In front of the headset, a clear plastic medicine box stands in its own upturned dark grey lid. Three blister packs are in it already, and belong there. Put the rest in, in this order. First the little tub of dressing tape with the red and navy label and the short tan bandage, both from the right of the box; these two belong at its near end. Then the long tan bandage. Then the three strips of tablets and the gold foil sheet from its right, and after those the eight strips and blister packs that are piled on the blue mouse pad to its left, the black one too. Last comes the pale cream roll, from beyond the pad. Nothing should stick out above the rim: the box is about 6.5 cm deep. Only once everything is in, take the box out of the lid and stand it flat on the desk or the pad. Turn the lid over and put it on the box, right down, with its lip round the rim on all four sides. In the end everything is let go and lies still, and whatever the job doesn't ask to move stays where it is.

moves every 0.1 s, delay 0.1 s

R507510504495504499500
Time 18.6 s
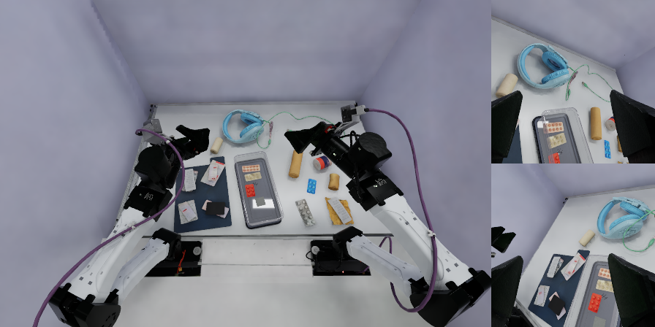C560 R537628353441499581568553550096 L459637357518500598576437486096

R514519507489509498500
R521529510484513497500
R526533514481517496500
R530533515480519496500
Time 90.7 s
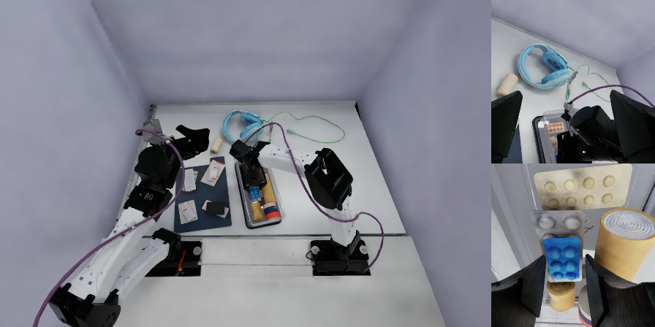C560 R507713342496599511597501525043 L459637357518500598576437486096

R500443501
R500429502
R516431496
R532438490500501500500
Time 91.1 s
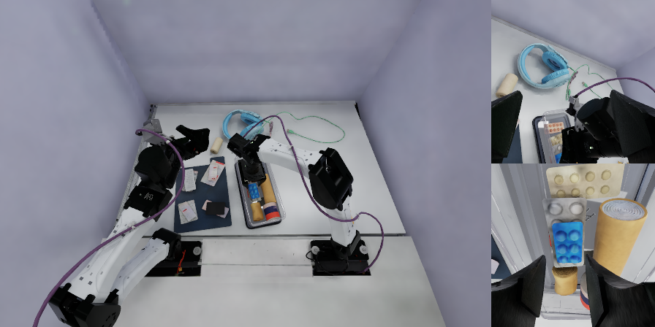C560 R505703343495599512597502525043 L459637357518500598576437486096

R548457484499501499540
R555474483499502498540
R557489482499501497540
R541493487499499498515
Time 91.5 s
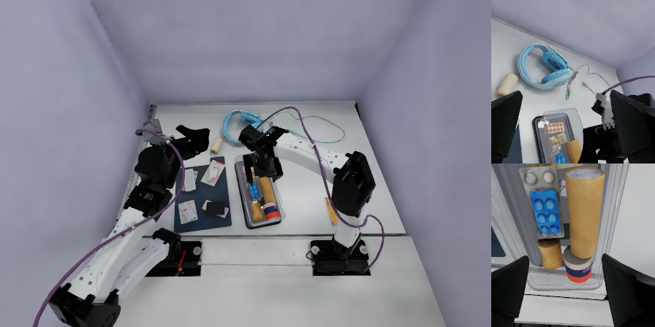C560 R517692340496599512598502521084 L459637357518500598576437486096

R536492491501499500510
R535491494503499502500
R542492491503500502500
R533489494504499502500
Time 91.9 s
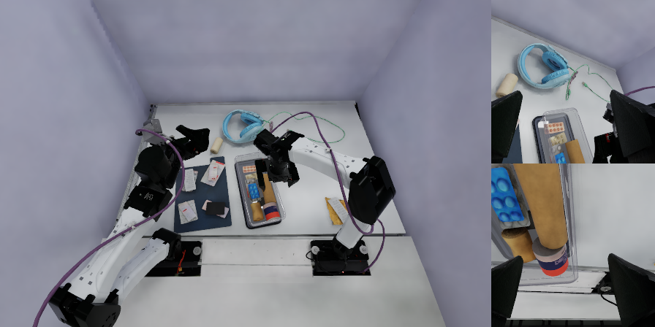C560 R530694335499600509598499519096 L459637357518500598576437486096

R531489495504499503500
R533492495504498502500
R542496491503499501500
R534494494503499501500
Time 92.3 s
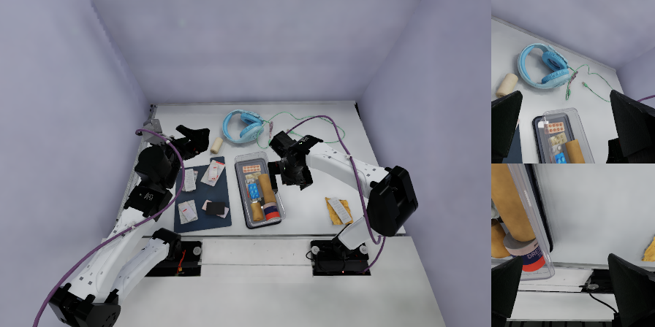C560 R541693333498599511599500517096 L459637357518500598576437486096

R532494494503498502500
R533495494503498502500
R542498490
R534495492
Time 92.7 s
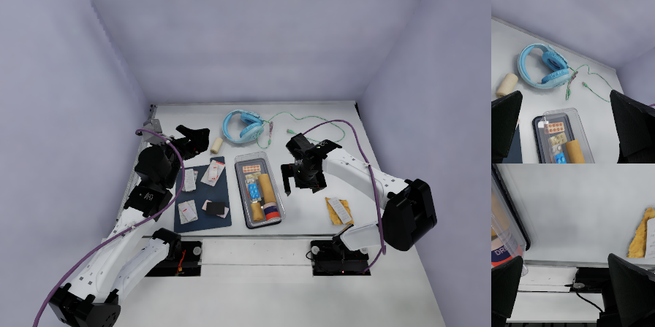C560 R553694330498599512599500514096 L459637357518500598576437486096

R532497492502497501500
R533500491502497500500
R541505487
R533501491
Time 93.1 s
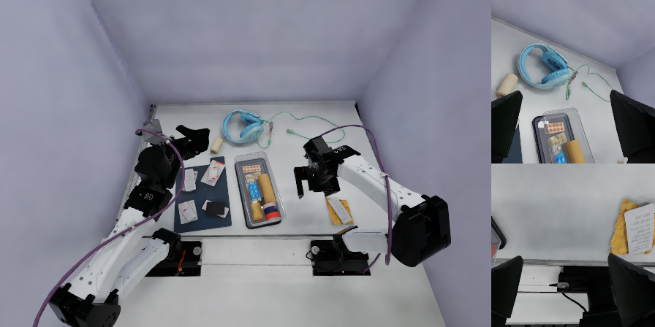C560 R564695327499599513599500511096 L459637357518500598576437486096

R530504493502496501500
R530509494502496501500
R537515490501497501500
R529510494502497501500
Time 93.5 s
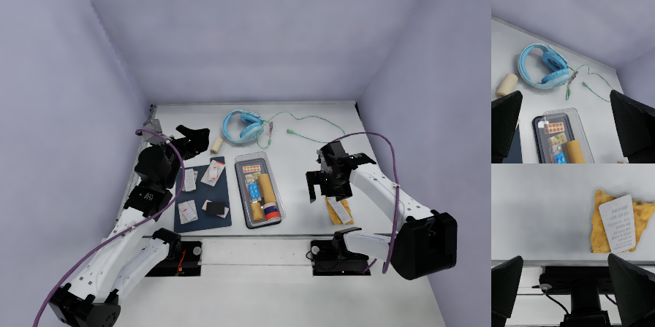C560 R575698324499599513600499509096 L459637357518500598576437486096

R526511497503495501500
R523513499504494501500
R523516498503494501500
R523514498503495500500
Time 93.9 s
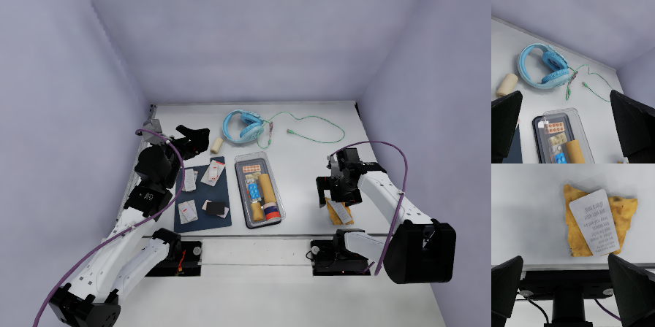C560 R585703321500599512600499506096 L459637357518500598576437486096

R515508502504494501500
R512506504505494501500
R510504504504495501500
R509504503504496501500
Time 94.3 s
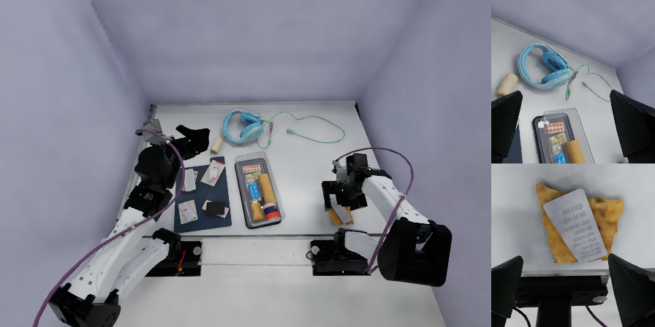C560 R591708319500599513600499507096 L459637357518500598576437486096

R508503503503496501500
R507503502503497501500
R506503502503497501500
R506503502502497501500
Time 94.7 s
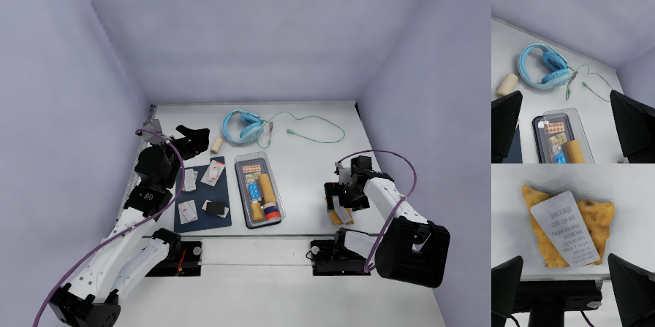C560 R593710319500599514600499507096 L459637357518500598576437486096

R505502502502497501500
R503500503502497501500
R501499503501497501500
R499499502501497501500
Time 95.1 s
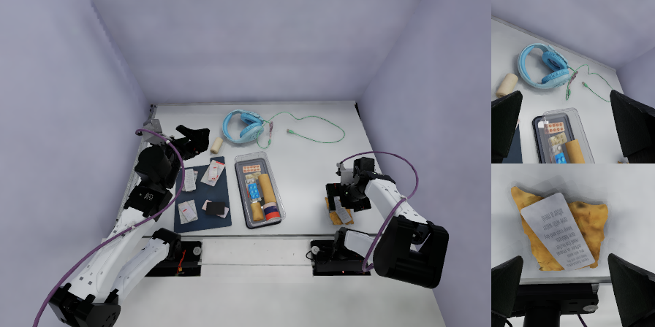C560 R595711319500599515600498508096 L459637357518500598576437486096

R499499502501497502500
R499498502
R499498502
R500498501
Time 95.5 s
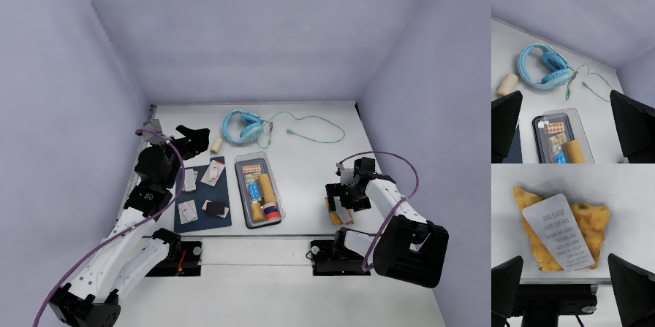C560 R595711319499599515600500510096 L459637357518500598576437486096

R500498501
hold
hold
hold
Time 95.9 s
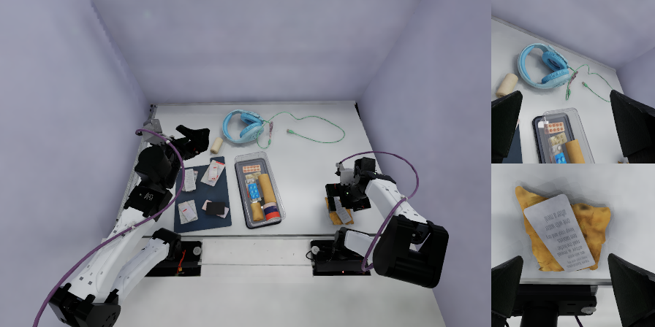C560 R595711319498599516599500511096 L459637357518500598576437486096

hold
hold
hold
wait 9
R499501502499493499489
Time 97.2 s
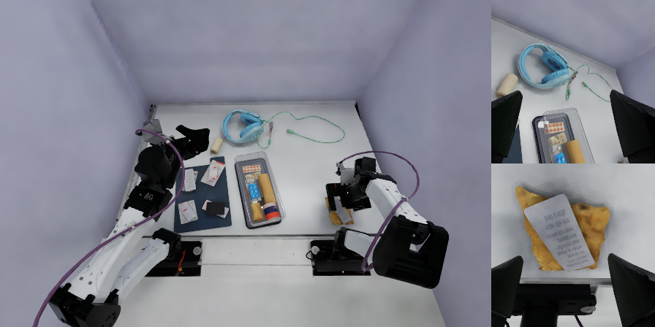C560 R595710319498599516599500511096 L459637357518500598576437486096

R499501503499485499489
R498501504498478499479
R497503504497473499487
R495506503496473500483
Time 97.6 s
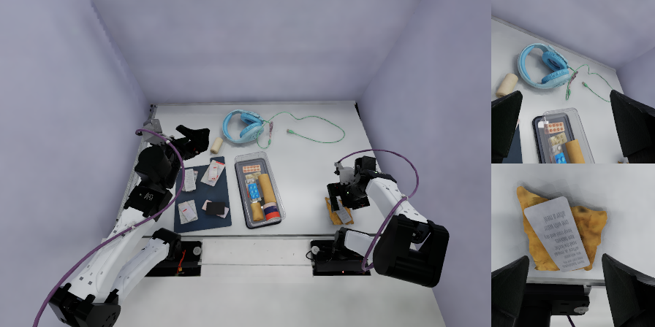C560 R595710320498599516598499520077 L459637357518500598576437486096

R495509503496474500492
R496514502497482500494
R497517502499488500500
R498516503501493501500
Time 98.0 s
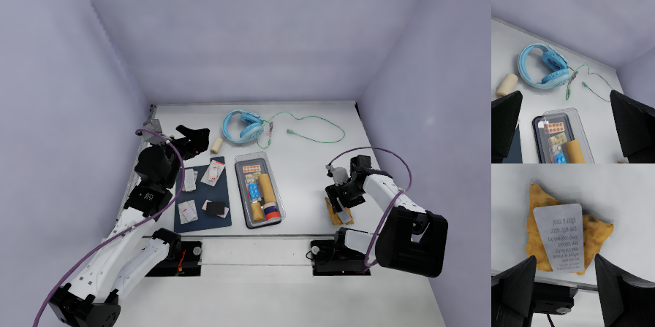C560 R595712321495599511592500539065 L459637357518500598576437486096

R497515501501495501500
R496512499500496501500
R496510498499496501500
R497508497499497501492
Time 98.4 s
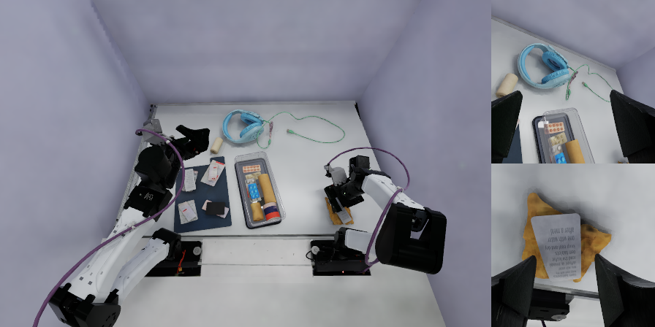C560 R595714322495599513591499541065 L459637357518500598576437486096

R496507496498497501492
R496507496498497501480
R496506496498497501485
R496506496498497501478
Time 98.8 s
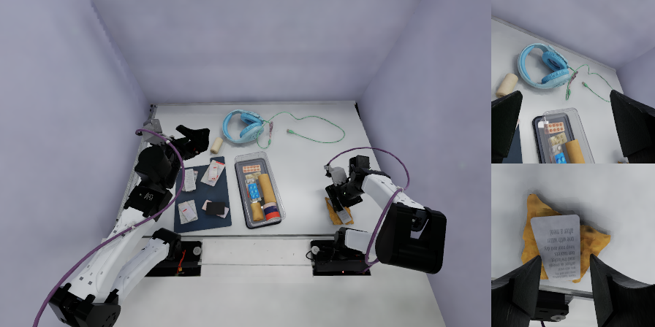C560 R595714322495599513591499542049 L459637357518500598576437486096

R496506496498497501488
R496506496498497501488
R496506496498497501488
R496493496498498501488
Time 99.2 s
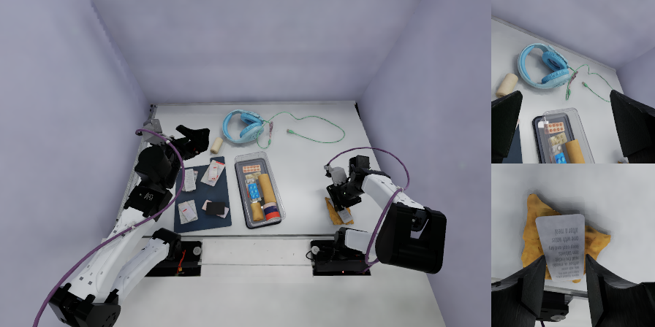C560 R595714322495599513591499542043 L459637357518500598576437486096

R497481496
R496458496
R496438500
R480434502
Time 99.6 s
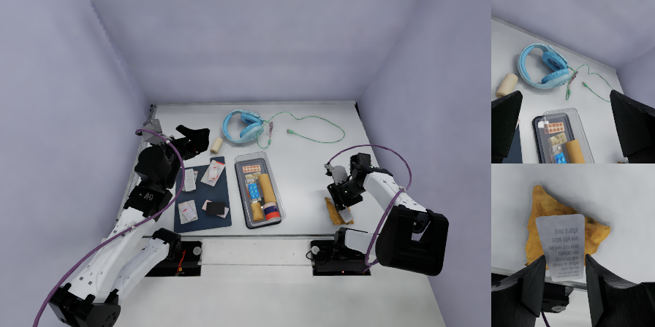C560 R595708323495599512590499543043 L459637357518500598576437486096

R463442499497501502490
R451467493494503502490
R452485492492508502490
R456497495493511500490
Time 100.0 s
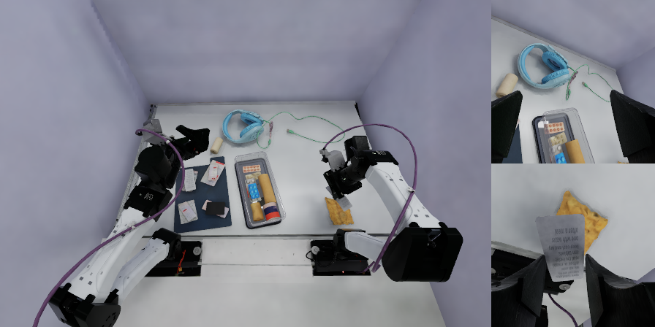C560 R584691327492598516587499549043 L459637357518500598576437486096

R471499499495512499490
R471498505499512498490
R469497509501512498490
R462498513501511498490
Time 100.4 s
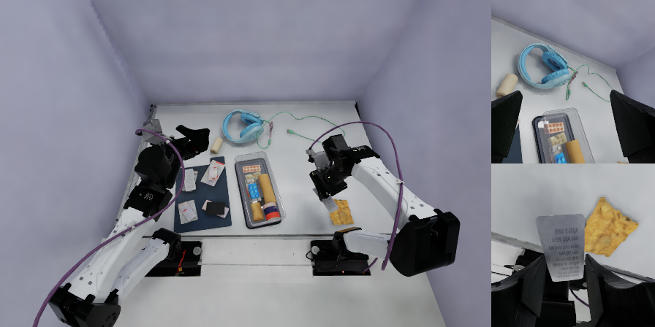C560 R572691325492599509589503545043 L459637357518500598576437486096

R469498512502508499490
R468499515503510499490
R466498516504510499490
R458498519504509499490
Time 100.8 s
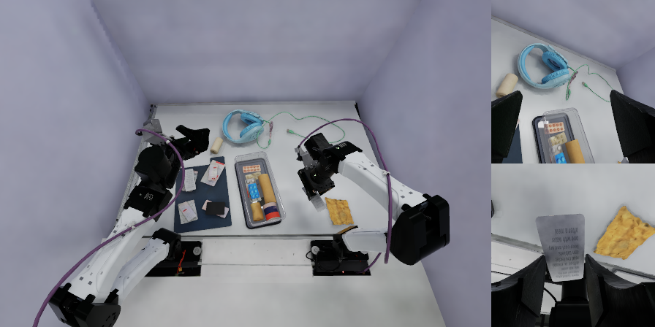C560 R561691326493600507591503542043 L459637357518500598576437486096

R466499517504508500490
R467499517504509500490
R466498517505509499490
R457498518505508499490
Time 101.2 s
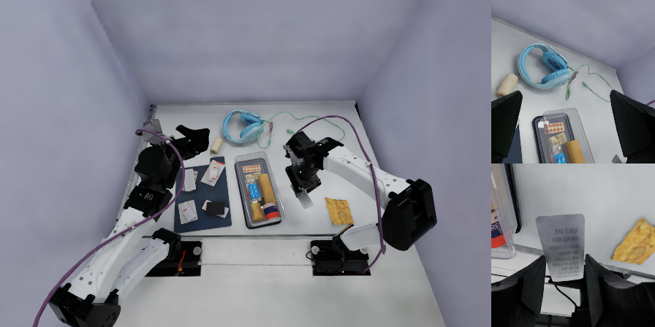C560 R550691329493600507592503538043 L459637357518500598576437486096

R466499515504506499490
R467499516504508500490
R466499517504508500490
R458498518504508500490
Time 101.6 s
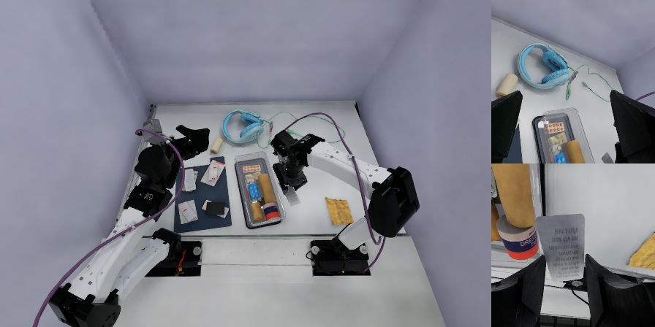C560 R539692332494600508593503536043 L459637357518500598576437486096

R466499513503506499490
R467500513503507499490
R467500513503507498490
R460499515503507498490
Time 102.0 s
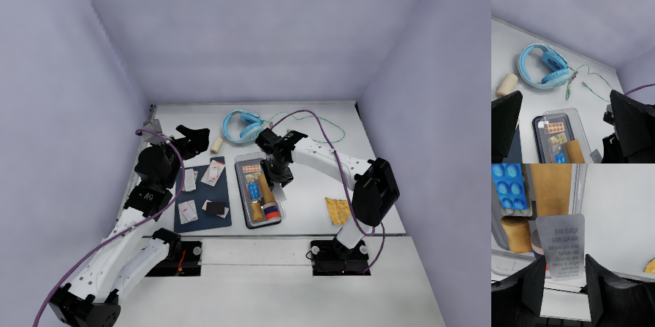C560 R526692336493599508594504533043 L459637357518500598576437486096

R469500511502506498490
R471501509502506498490
R471500509501507497490
R465499511502507497490
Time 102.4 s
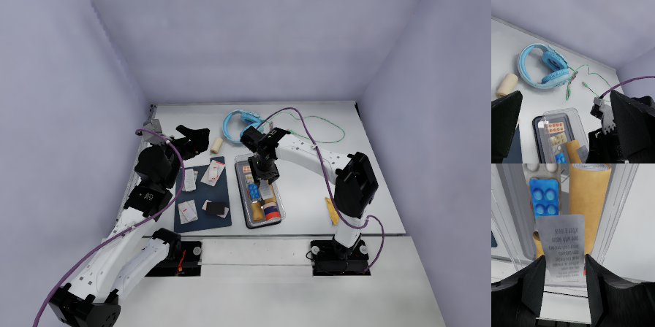C560 R514692339492599509595505530043 L459637357518500598576437486096

R471510509502506497490
R486522505501505496490
R500528503501505496490
R503529506502504497490
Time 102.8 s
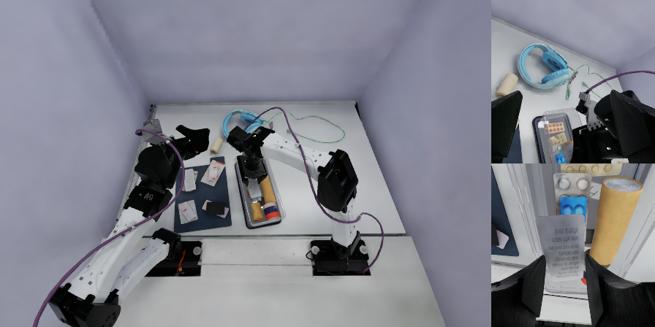C560 R505695340492599509596505528043 L459637357518500598576437486096

R504528506503503498490
R502522507504503499490
R502519508504503499490
R501516508504503499490
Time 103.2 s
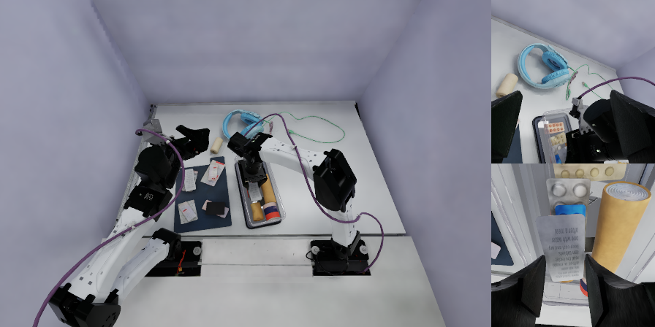C560 R506702340494600508596504527043 L459637357518500598576437486096

R502515508504503499490
R503516507503503498490
R504517507503503498490
R504516507503503498490
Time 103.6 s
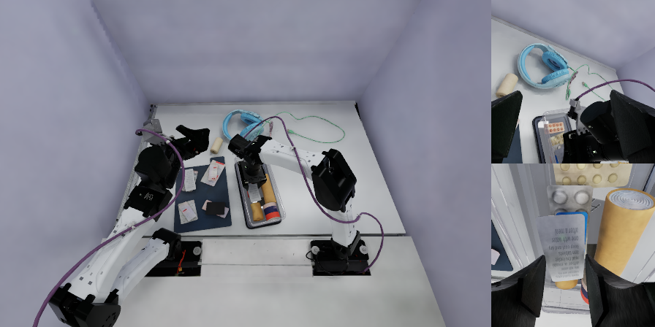C560 R505704340493599509596505527043 L459637357518500598576437486096

R504515506503502498490
R504511506503502498490
R503509506503502498490
R504507506503502497490
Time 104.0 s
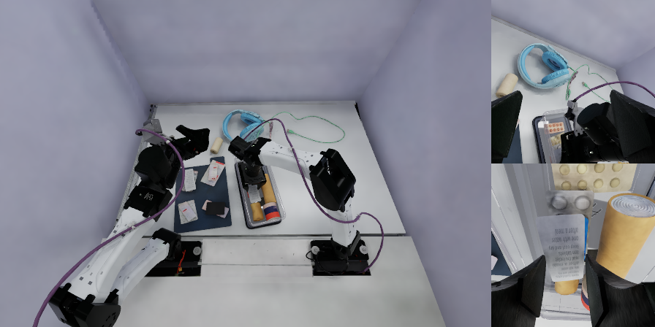C560 R505707340492599509596505527043 L459637357518500598576437486096

R504507505502502497490
R505507505502502497490
R505506505502502498490
R503504503502502498490
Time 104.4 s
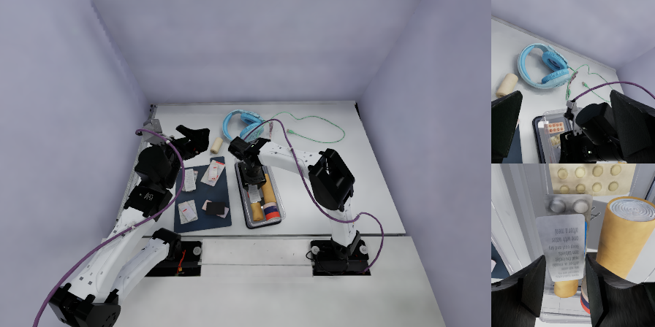C560 R506708341494599510596504527043 L459637357518500598576437486096

R502501502
hold
hold
hold
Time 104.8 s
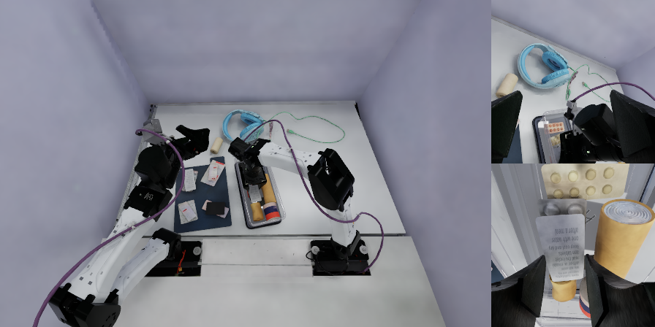C560 R506709341495599511597502526043 L459637357518500598576437486096

hold
R500499500500500501514
R501499500500500501509
R501496500500500501507
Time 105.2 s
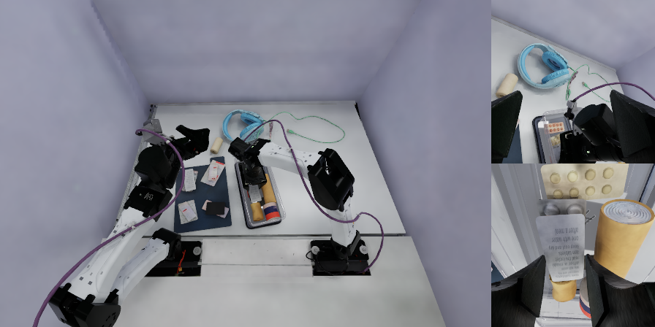C560 R506709341495599512597502525048 L459637357518500598576437486096

R501493500
R501480500
R501466499
R502450500
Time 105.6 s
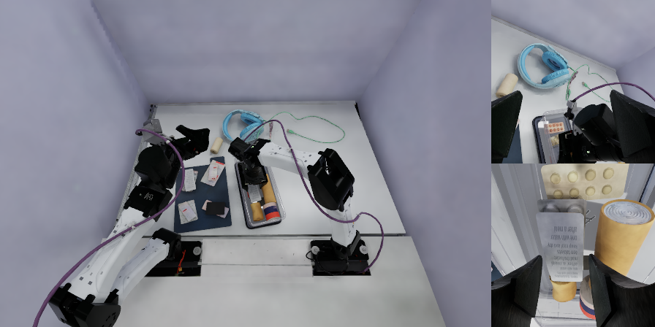C560 R506708341496599511597501525051 L459637357518500598576437486096

R504438500
R521446494
R538456489499501499500
R544468486
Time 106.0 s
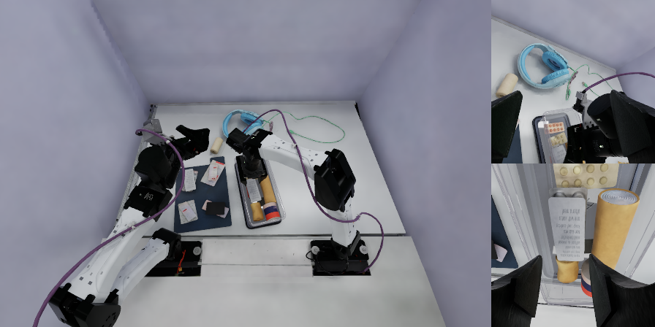C560 R506697342494599512597502525051 L459637357518500598576437486096

R548479485499501499540
R547489484500500499540
R550495483500500499534
R534493491502499501507
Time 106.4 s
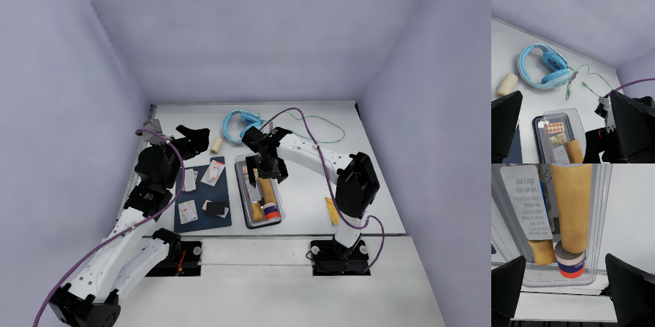C560 R521692338498599510598500521091 L459637357518500598576437486096

R531492495503499503500
R532493495504499503500
R541496491503500502500
R532494493503499502500
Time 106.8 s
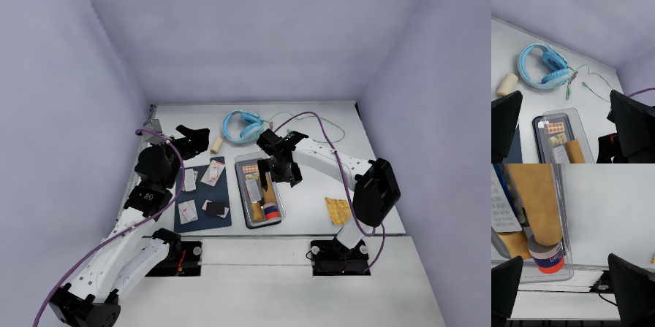C560 R532693335499599510598499519096 L459637357518500598576437486096

R531493495503499503500
R532496494503498503500
R542499490502499502500
R532497491
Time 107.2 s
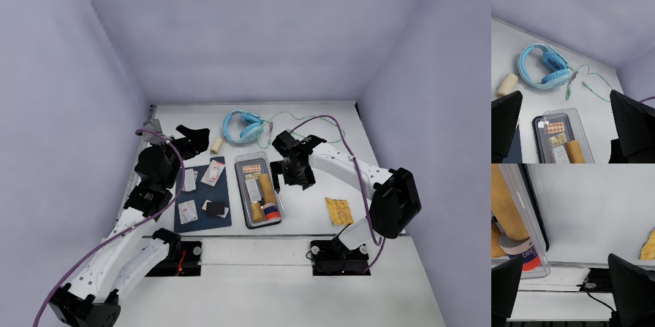C560 R544693332499599512599499516096 L459637357518500598576437486096

R530496492503498502500
R531498491502497502500
R541501487501498501500
R532499490
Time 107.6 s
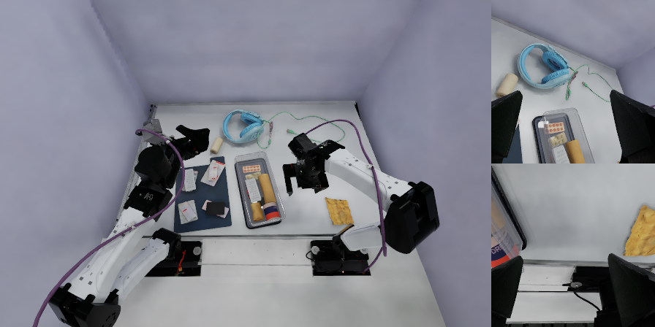C560 R555693330499599513599499513096 L459637357518500598576437486096

R530500490501497502500
R531504488501497502500
R539509485500498502500
R530505489500498502500
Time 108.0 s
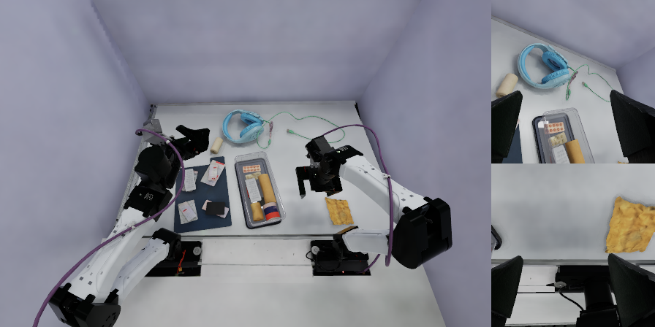C560 R566694327501599514599498510096 L459637357518500598576437486096

R526507492501496503500
R526512492501494503500
R533519488501495502500
R525513491502496502500
